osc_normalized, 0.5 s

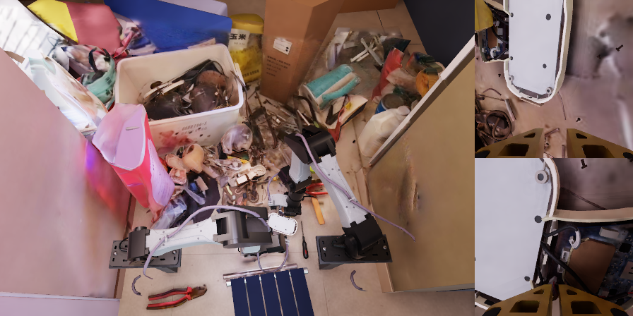R 205 -181 61, -21 8 -97, 97 -10 -22, 3. L 110 -77 102, 46 -31 -83, -83 19 -53, 13. Camera -145 20 1258, 46 1 -89, -2 -100 -2

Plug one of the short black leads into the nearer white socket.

[0.017, 0.030, -0.004, 0.094, -0.027, 0.434, 1.00, 0.000, 0.000, 0.000, 0.000, 0.000, 0.000, 0.73]
